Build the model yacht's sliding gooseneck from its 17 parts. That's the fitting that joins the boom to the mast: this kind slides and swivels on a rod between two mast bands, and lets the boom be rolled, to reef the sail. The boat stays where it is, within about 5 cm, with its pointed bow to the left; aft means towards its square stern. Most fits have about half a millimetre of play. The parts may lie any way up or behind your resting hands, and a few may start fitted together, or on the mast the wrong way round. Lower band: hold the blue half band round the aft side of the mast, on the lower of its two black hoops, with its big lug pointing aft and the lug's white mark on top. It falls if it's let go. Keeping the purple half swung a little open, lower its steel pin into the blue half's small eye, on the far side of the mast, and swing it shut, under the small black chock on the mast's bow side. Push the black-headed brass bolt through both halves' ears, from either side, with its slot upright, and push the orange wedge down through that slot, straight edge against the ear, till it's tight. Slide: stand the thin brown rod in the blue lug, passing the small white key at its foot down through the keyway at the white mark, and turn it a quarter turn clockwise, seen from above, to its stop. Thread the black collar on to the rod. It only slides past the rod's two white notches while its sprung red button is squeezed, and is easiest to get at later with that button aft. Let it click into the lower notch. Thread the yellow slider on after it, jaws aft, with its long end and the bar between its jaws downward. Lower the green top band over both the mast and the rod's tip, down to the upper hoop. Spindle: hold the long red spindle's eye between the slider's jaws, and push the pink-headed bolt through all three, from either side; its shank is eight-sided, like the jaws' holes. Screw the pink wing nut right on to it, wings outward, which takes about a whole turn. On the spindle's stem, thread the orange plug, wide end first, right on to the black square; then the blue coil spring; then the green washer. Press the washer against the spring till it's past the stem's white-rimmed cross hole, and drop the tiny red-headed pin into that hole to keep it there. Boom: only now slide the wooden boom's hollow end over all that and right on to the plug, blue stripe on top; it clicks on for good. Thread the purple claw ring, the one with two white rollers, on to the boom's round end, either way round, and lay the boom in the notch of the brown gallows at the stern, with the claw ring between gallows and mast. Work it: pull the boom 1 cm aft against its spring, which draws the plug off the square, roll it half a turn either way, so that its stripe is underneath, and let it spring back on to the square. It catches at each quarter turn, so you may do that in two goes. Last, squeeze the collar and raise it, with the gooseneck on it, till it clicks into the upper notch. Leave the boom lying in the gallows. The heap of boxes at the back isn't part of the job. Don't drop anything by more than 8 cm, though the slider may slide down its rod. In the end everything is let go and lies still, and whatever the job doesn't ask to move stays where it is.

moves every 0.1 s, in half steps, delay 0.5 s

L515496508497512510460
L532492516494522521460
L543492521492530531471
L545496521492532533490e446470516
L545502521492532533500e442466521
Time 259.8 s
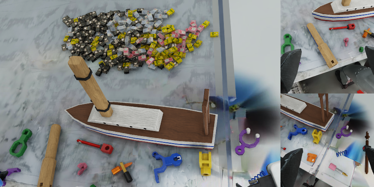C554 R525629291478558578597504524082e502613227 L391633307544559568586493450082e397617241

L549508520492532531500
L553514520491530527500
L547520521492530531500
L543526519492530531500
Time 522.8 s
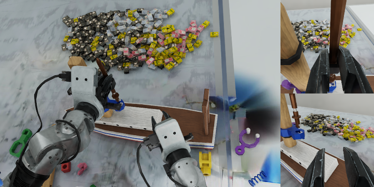C554 R479648338466506594594499534022e506617263 L455625353524527593597502474010e411622281

R482508488498494500500
R485508490496494500500
R485508490496494500500
R485508490496494500500
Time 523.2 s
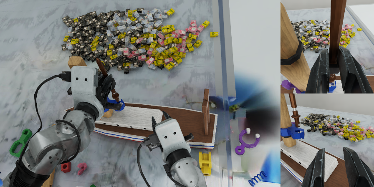C554 R479648338466506594594499534022e506617263 L455625353524527593597502474010e411622281

R482508488496494500500
R482508488496494500500
R482508488498494500500
R482510488496494500500
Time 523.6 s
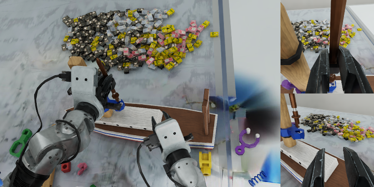C554 R479648338466506594594499534022e506617263 L455625353524527593597502474010e411622281

R484510488496494500500
R484508488496494500500
R482508488498494500500
R482508488496494500500
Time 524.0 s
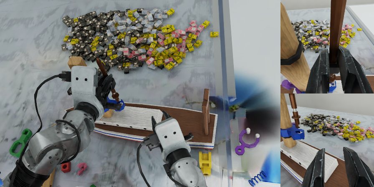C554 R479647338466506594594499534022e506617263 L455625353524527593597502474010e411622281

R482510488496494500500
R482508488496494500500
R480510488496494502500
R482510488496494500500
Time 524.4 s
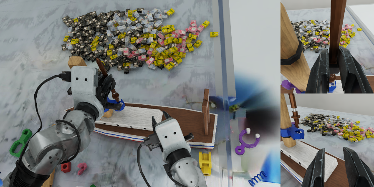C554 R479647338466506594594499534022e506617263 L455625353524527593597502474010e411622281

R482510488496494500500
R484510488498494500500
R482510488496494500500
R484510488498494500500
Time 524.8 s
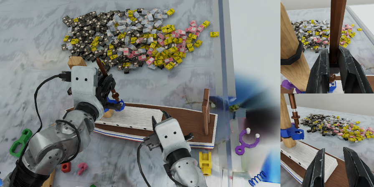C554 R479647338466506594594499534022e506617263 L455625353524527593597502474010e411622281

R485506490498494500500
R485508490496494500500
R485506490496494500500
R483506490496494500500
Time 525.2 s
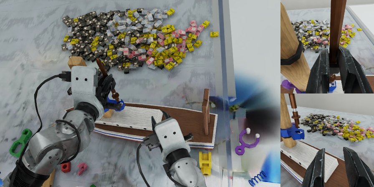C554 R479648338466506594594500534022e506617263 L455625353524527593597502474010e411622281

R482508488496494502500
R482508488498494500500
R484508488
R484508488 L498504498
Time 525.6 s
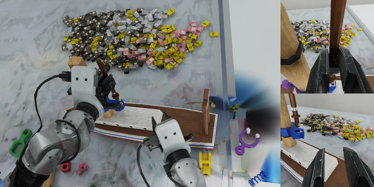C554 R479648338466506594594499534022e506617263 L455625353524527593597502474010e411622281

R482508488496494500500 L498508498
R483510490496494500500 L496508498
R482508488496494500500 L496508498
R482510488496494500500 L496506498
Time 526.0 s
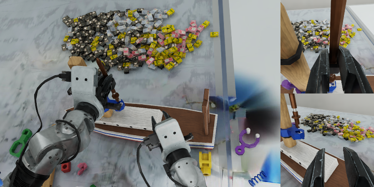C554 R479648338466506594594499534022e506617263 L455625353524527593597502474010e411622281

R482510488496494500500 L498504500
R482510488496494500500 L498504500
R482510488496494500500 L498504500
R482510488496494500500 L498504500
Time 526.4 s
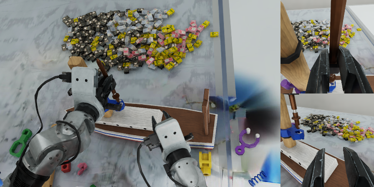C554 R479647338466506594594499534022e506617263 L456626353524527593597502474010e411622280

R482510488496494500500 L496504500
R482510488496494500500 L496502500
R485508490498494500500
R491506493
R495504495
R500502496
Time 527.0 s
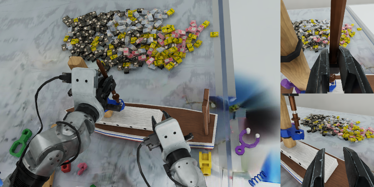C554 R479648338466506594594499534022e506617263 L455626353524527593597502474010e411622280

hold
hold
hold
hold
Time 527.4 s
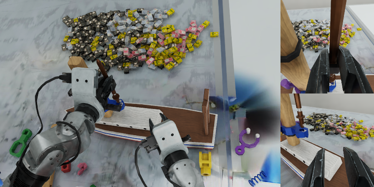C554 R477648337464507593593500536022e506617263 L455626353524527593597502474010e411622280

hold
hold
hold
L500504500
L498506500
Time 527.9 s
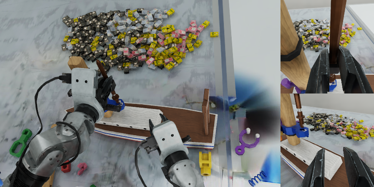C554 R477649337464507593593500536022e506617263 L455626353524527593597502474010e410622280

L498506500
L500504500
L500502500
hold
L500506498
L500508498
L500510498
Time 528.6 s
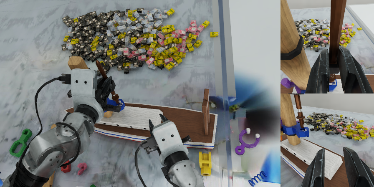C554 R477649336464507593593500536022e506617263 L455627353524527593597502474010e410622280

L500512498
L500514500
L502514500
L502514500
L502514498
L500514500
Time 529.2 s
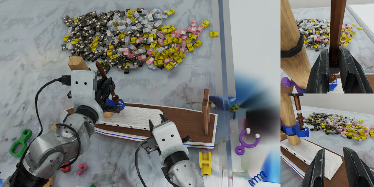C554 R477649336464507593593500536022e506617263 L454628353524527593597501475010e410622279

L500514500
L500516500
L500516498
L500516498
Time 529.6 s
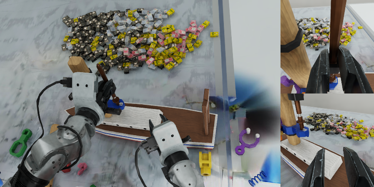C554 R477649336464507593593500536022e506617263 L454630353524527593597502474010e410622278

L500514500
L500516500
L500516500
L500516498
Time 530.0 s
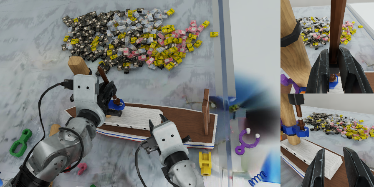C554 R477649336464507593593500536022e506617263 L454631353525527593597501474010e410623278

L500512498
L500510498
L500510498
L500510498
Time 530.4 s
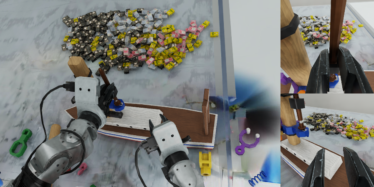C554 R477649336464507593593500536022e506617263 L454633353525526593597501474010e410623277

L500510498
L500510498
L500500500500500500491
hold
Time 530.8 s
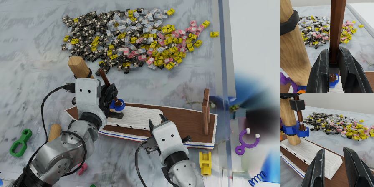C554 R477649336464507593593500536022e506617263 L454634353525525594597501474010e410623277

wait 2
L502500500500514500491
L502500500500530500491
L504500498498540500491
L504500498498542498491
L504500498498542498491
L502500498498542498491
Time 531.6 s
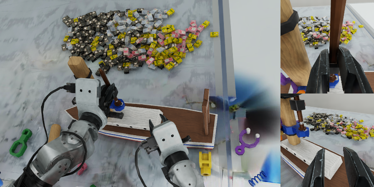C554 R477649336464507593593500536022e506617263 L454634353525525593596502473010e409623277

L502500500498542498491
L500500500496540498491
L498500500496526496491
L498500500498512496491
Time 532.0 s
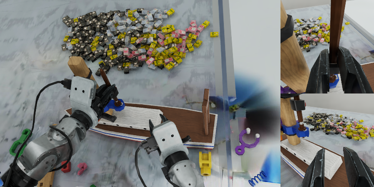C554 R477649336464507593593500536022e506617263 L455634353546525585588502452010e402620279

hold
hold
hold
hold
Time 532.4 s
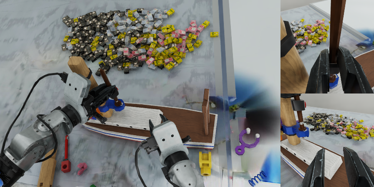C554 R477649336464507593593500536022e506617263 L456634352565526571573502432010e397617282

L498496502498500498514
L498492504498498500511
L499490506500498500509
L499484508
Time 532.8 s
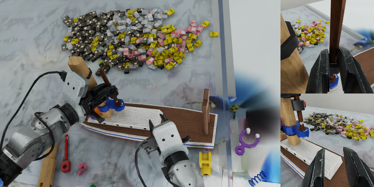C554 R477649336464507593593500536022e506617263 L456634352568525569571501430010e397616283

L499484506
L499484506
L499484506
L499484506
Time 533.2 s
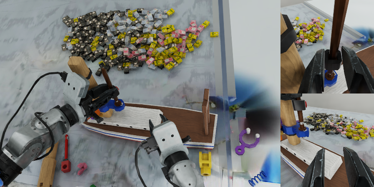C554 R477649336464507593593500536022e506617263 L456635352568528568571500429020e397616283

L499484506
L501486506
L501488506
L500488504
L500488504
L500488504
L500488504
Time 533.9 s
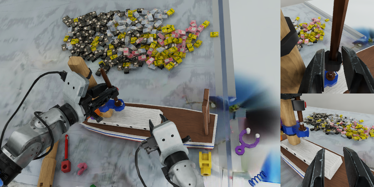C554 R477649336464507593593500536022e506617263 L456635352568528568571500430020e397616283

L500488504
L500490504
L500490504
L500490504
L500492504
L500496502
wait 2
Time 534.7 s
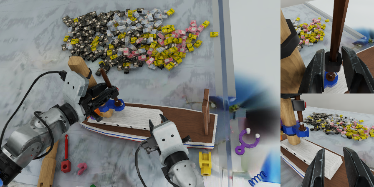C554 R477649336464507593593500536022e506617263 L456634352568527569571500430020e397616283

L498498498500486502500
L495498495500472504500
L497500494498474504500
L499504494498472504500
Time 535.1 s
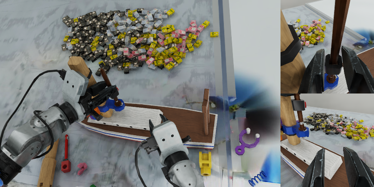C554 R477649336464507593593500536022e506617263 L456633353568526569571500430020e397616283

L498506496500466504500
L499506494500460502500
L500506496500458502500
L502506496500458502500
L500506496500458502500
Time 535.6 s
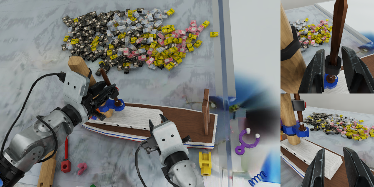C554 R477649336464507593593500536022e506617263 L455632353558526577580501440020e399618281

L500508496500458504500
L498512496498458504500
L499510494499458506500
L502506496500460504500
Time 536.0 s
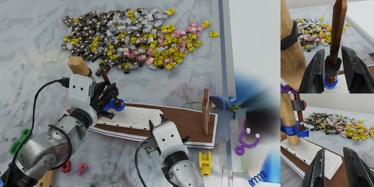C554 R477649336464507593593500536022e506617263 L455632353538525589592500461020e405621279

L505504495500474504500
L505504495501490506500
L505502495
L511500495
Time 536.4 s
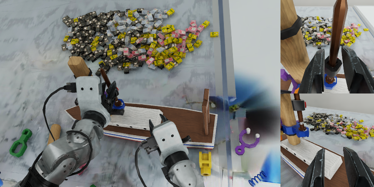C554 R477649336464507593593500536022e506617263 L454632353513526596599499487020e414623277

L511500495
L511500495
L513500494
L513500494
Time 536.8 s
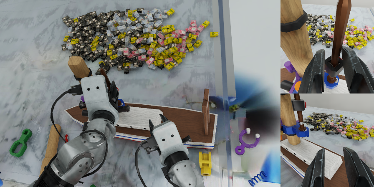C554 R477649336464507593593500536022e506617263 L453632353497526597600500503020e421623277

L511500495
L511502493
L513502492
L513502492
L513502492
L513502492
L513502492
L509502495
L506502497
L504502498
L504502498
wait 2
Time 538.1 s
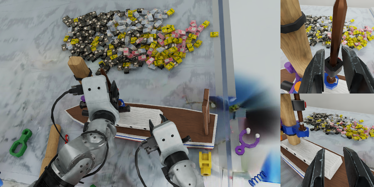C554 R477649336464507593593500536022e506617263 L454632353498525597600501502020e421623277

hold
L502502500500500500480
L502502500500500500480
L500502500500500500491
L500502500500502500491
L500502500500502500491
hold
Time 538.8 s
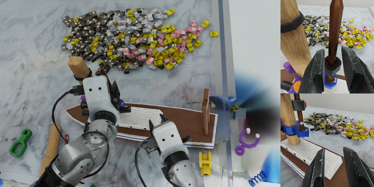C554 R477649336464507593593500536022e506617263 L454632353498525597600502502015e421623277

hold
hold
hold
hold
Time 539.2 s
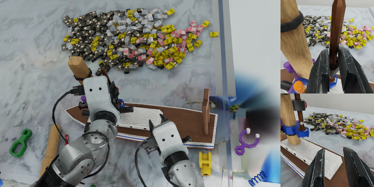C554 R477649336464507593593500536022e506617263 L454632353498525597600502502010e421623277

L502502498498514500491
L504502498498530500491
L506500497498540498491
L505500495498542498491
L505500495496542498491
L505500495496542498491
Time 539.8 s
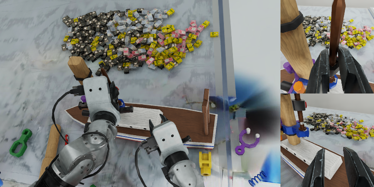C554 R477649336464507593593500536022e506617263 L454632353499524597600502501010e420623277

L504502498496542496491
L504502498496542496491
L504502498496542496491
L504502498496542496491
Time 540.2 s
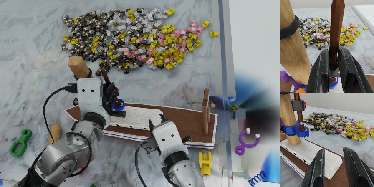C554 R477649336464507593593500536022e506617263 L455632353521524595597503478010e411623277

L504502498496542496491
L502502498496544496491
L502502498496528496491
L500502498496512496491
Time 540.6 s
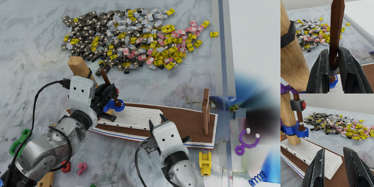C554 R477649336464507593593500536022e506617263 L455632352544525586589503454010e402620279

hold
hold
hold
L498498502498502496514
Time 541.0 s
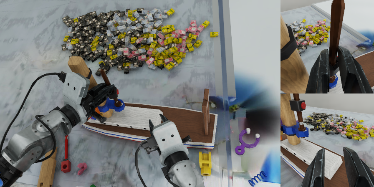C554 R477649336464507593593500536022e506617263 L456632352564526572575502433010e397617282

L497494506498502498512
L493494509500498500509
L488488514502494500500
L490486515506494499500
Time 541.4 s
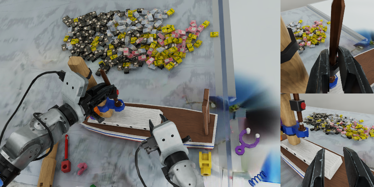C554 R477649336464507593593500536022e506617263 L456632352566526571573502431010e396616282

L490484515506494499500
L490484515506494499500
L489484513506494499500
L489484513506494499500
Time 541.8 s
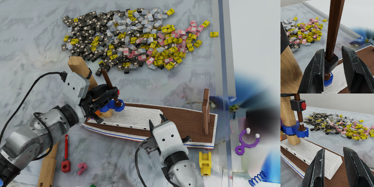C554 R477649336464507593593500536022e506617263 L457633350569528567570498429020e396616282

L489484513506496499500
L489484513506496499500
L490484515506494499500
L490484515506494499500
L490484515506494499500
L492484515506494499500
L492484515506494499500
